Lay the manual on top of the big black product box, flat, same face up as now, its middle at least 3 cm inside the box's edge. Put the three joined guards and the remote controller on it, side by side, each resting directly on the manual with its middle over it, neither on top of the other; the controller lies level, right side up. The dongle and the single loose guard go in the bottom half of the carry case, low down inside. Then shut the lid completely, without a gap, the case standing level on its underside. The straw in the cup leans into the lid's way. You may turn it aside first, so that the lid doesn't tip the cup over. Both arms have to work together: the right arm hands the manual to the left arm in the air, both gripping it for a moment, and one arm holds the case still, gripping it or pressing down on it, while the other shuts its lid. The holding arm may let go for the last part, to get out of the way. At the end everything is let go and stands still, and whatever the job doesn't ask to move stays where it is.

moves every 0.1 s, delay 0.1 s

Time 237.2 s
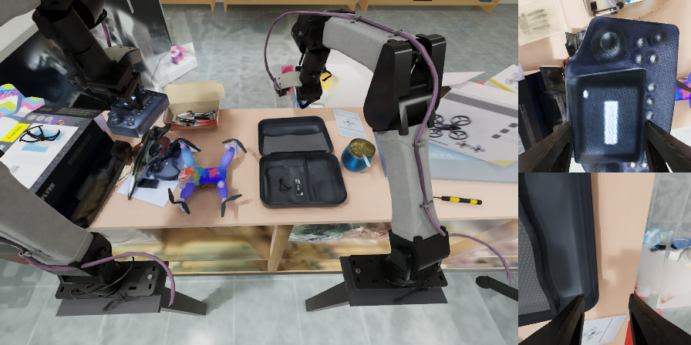C555 R534617398498597523492477597036 L425586353503599517598500481055

R502506498 L467484476505473500490
R502506498 L465484476506471501490
R502507497 L465485476506471501490
R501505497 L467486477505471502490
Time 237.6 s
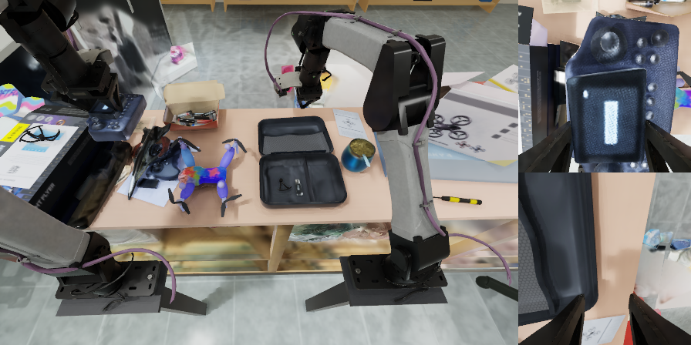C555 R534618398498597523491477597036 L414584347498599517600500508055

R501503498 L466487477505471502490
R500501498 L466489477505471502490
L466489476505470502490
L466488476506470503490
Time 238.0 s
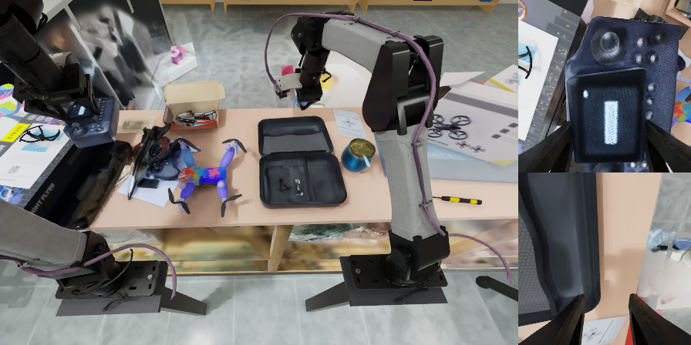C555 R535618398499598522490478597036 L404584341492598516593502536055

L467488476506471503490
L467489476506471503490
L467489476505471503490
L467489476505471504490
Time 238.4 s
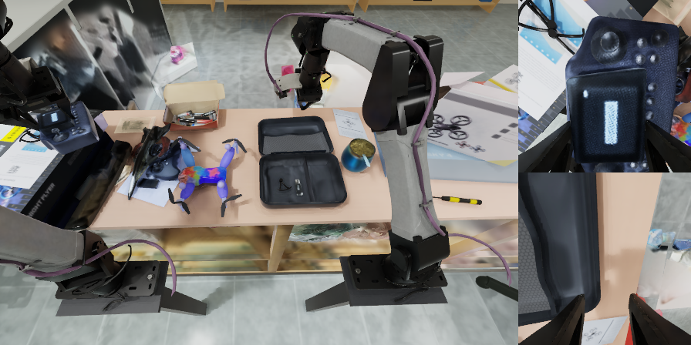C555 R535618398499598522490478597036 L393583336487598514579502562055

L468489476505471504490
L468489476504470504490
L468489475504470504490
L467489476504470505490
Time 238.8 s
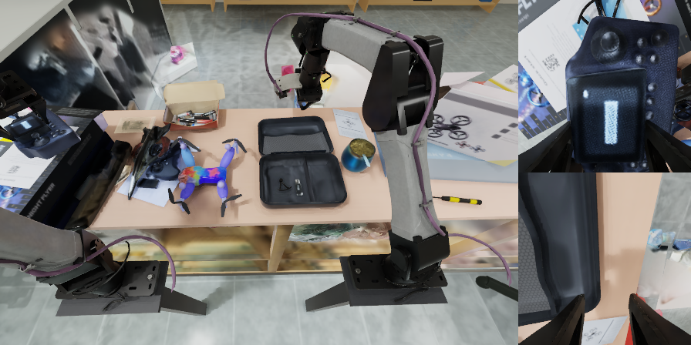C555 R535619398499598522490478597036 L383583330482598510557502582055

L467489477504471505490
L466489479504471505490
L468492481504472505490
L469496482503472505490
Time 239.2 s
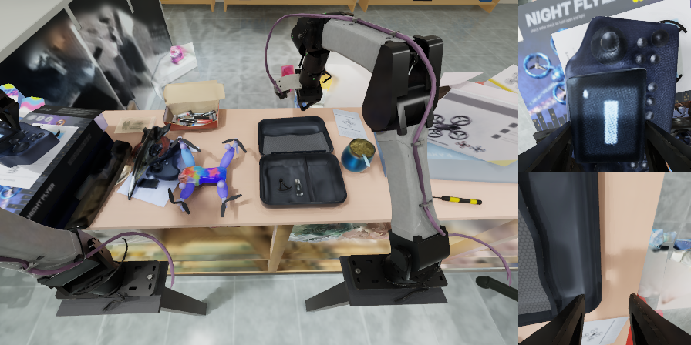C555 R535619398499598521490479597036 L373583323479598504531502595055

L479505487503481505490
L486510493503488505490
L492513496503494505490
L493510497504496506490
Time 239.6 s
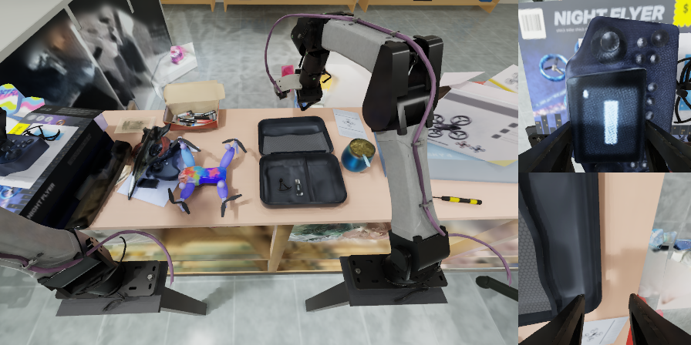C555 R535619398499598521490479597036 L368588320479598499514504599055

L492505498505497507490
L492499499505498507490
L493495498505498507490
L494494498505498507490
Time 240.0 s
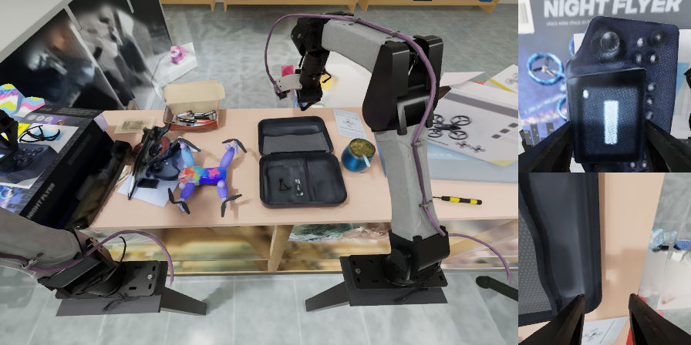C555 R535619398499598521490479597036 L367594320480598498513504599055

L496496496504498506490
L496498495504498506490
L497499495503498505490
L497498495503498505490
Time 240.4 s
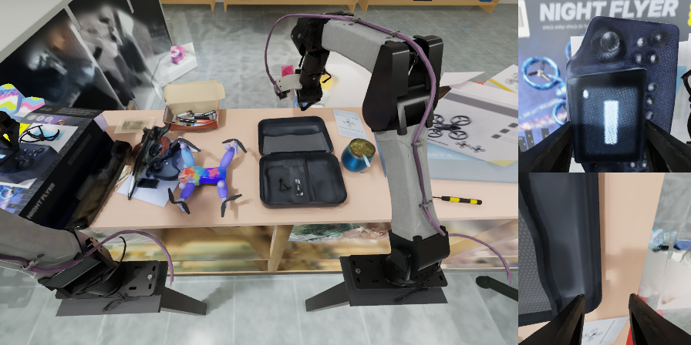C555 R535619398499598521490479597036 L367595320478598500513503599055

L497496495502498504490
L498496494501498503490
L498495494501498503490
L498495494501498503490
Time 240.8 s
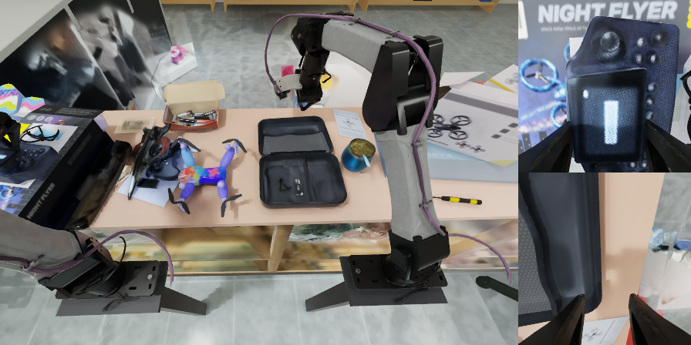C555 R535619398499598521490479597036 L366595320477597501512502599055

L498495494501498503490
L499495494501498503490
L499495495501499503490
L499496497
L499496499
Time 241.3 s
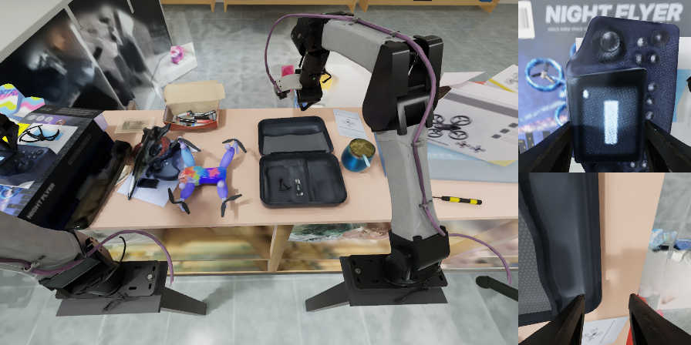C555 R535619398499598521490479597036 L366595319476597501511501599055

L499497501
L499498501
L499499502
L499499502
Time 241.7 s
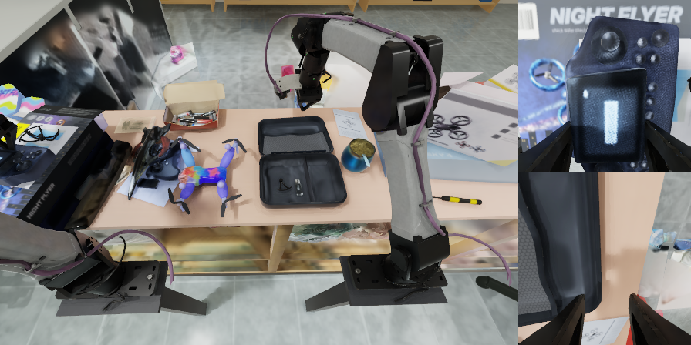C555 R535619398499598521490479597036 L366594319474597501511501599055

hold
hold
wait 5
L500499500500500500519
L501499500500500500519
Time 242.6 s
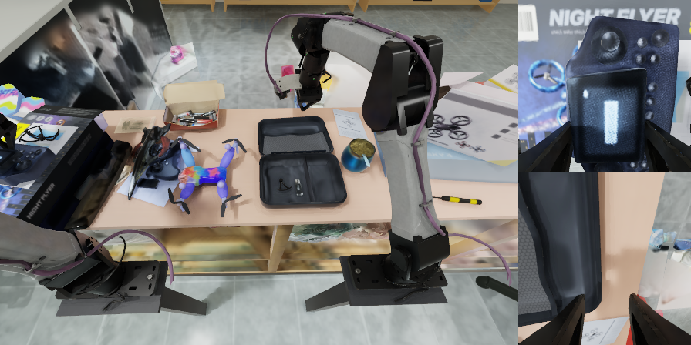C555 R535619398499598521490479597036 L366594319474597502511501599057

L501499500500500500515
L501501500
hold
hold
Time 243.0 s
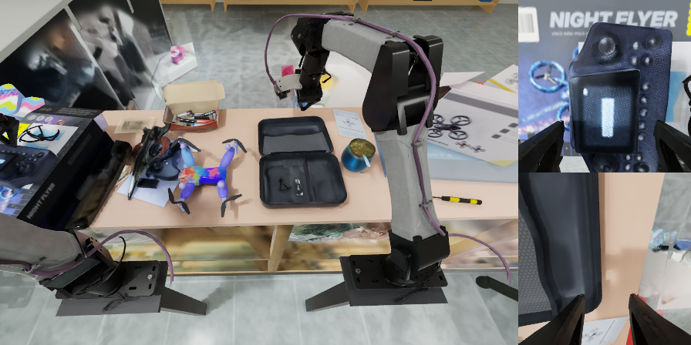C555 R535619398499598521490479597036 L366594319473596503511500599073

L501488500
L501475500
L507464501499505499500
L515464499497509498500
L529474497495517496500
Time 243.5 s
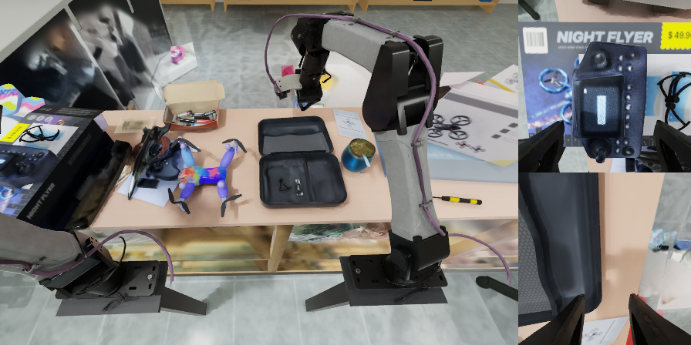C555 R535619398499598521490479597036 L365583320469595507512496599073

L538480498495523496500
L545487498496527496496
L547487500498529497500
L549491502499529498495
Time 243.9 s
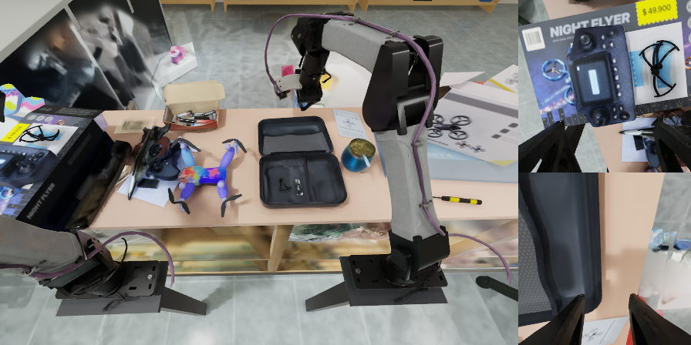C555 R535619398499598521490479597036 L374576321471595511532499595071

L550498503499529498500
L550503503498529497500
L549507502498529497500
L548506504498529497500
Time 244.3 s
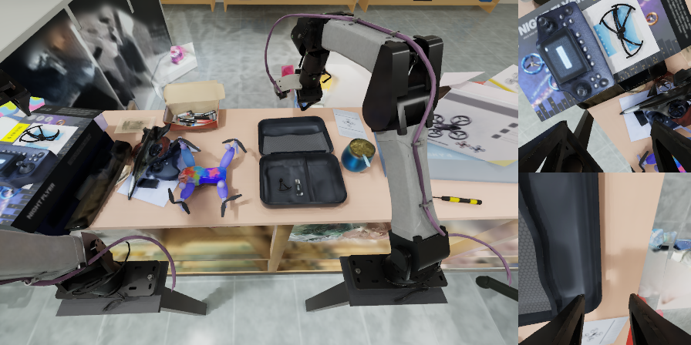C555 R535619398499598521490479597036 L388572323473594521558499581068

L548506504498529498500
L548505504499528498494
L548506503498528498494
L547506502498527498495
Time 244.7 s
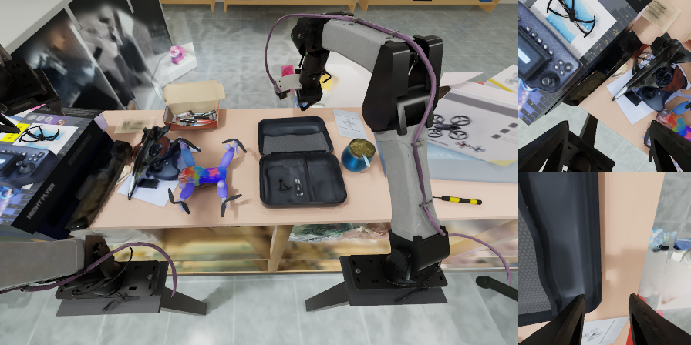C555 R535619398499598521490479597036 L403572325480594529580499560064

L546507502498527499500
L546509501498527499500
L546509500499528499500
L545509501500528499500
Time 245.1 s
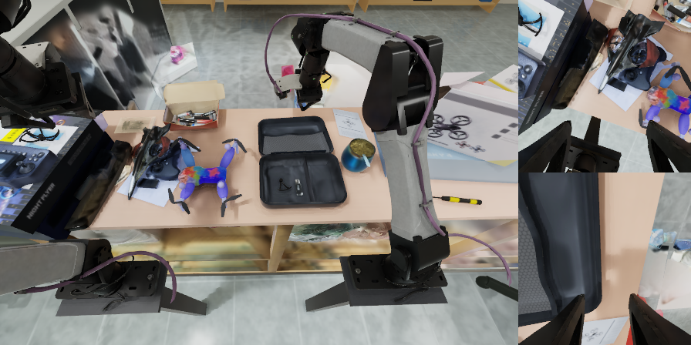C555 R535619398499598521490479597036 L417573326488594533594500535061

L545509502500527499500
L545510502501527499494
L546512501501527499494
L547514500502527498495
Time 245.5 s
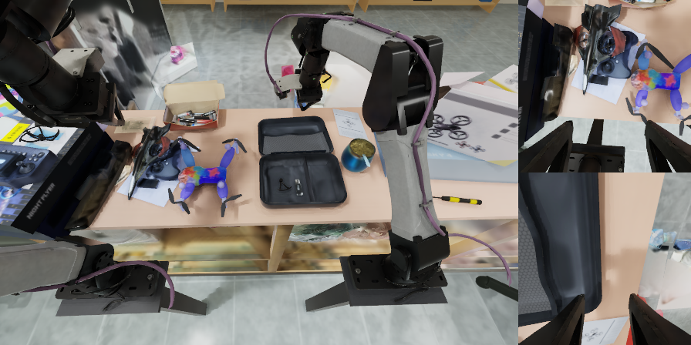C555 R535619398499598521490479597036 L429574326495593536599501510058

L549514499503527496500
L537510500503520496500
L537511499503519495500
L541512498503521495500
